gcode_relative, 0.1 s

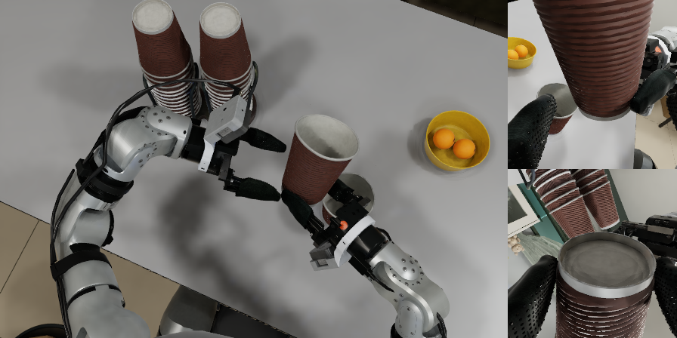R 304 3 248, 43 90 -12, -78 43 46, 65. L 303 48 277, 15 -96 -23, -90 -23 37, 77. Camera 67 -16 961, 31 13 -94, 38 -92 0

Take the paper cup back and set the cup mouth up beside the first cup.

T1 G91 G1 X0.6 Y0.1 Z0.5 A0.4 B0.4 C-0.1 S61.9
T2 G91 G1 X1.7 Y-10.6 Z-1.8 A0.1 B0.1 C-0.3 S78.0
